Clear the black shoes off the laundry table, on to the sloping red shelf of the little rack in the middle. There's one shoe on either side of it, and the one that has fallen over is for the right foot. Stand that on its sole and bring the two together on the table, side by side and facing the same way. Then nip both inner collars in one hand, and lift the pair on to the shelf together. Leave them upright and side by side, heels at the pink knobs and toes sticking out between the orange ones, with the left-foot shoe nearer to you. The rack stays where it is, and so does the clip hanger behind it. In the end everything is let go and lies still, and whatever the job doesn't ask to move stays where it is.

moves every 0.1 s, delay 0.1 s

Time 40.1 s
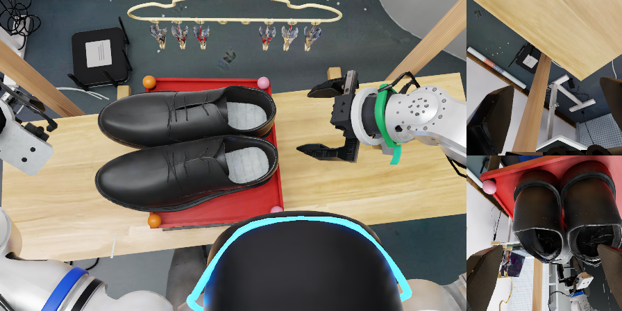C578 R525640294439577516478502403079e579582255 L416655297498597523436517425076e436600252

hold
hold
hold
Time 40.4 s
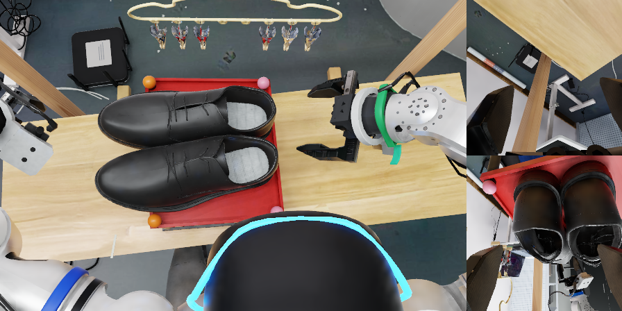C578 R525640294439577516478502403079e579582255 L416655297498597523436517425076e436600252

done
